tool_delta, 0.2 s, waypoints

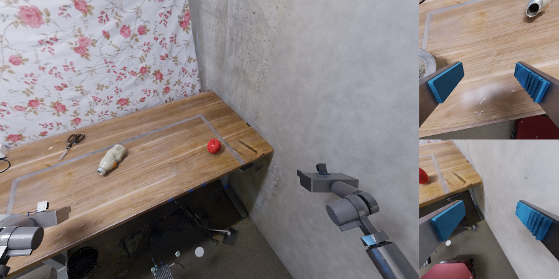R 396 646 465, 4 65 76, 100 -2 -3, 74. L -589 736 347, -25 77 59, 95 8 30, 74. Base. Head 0 45. Camera 831, 0 70 71, 100 0 0

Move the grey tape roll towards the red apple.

R500500500 L493411489509495488500 B500500500
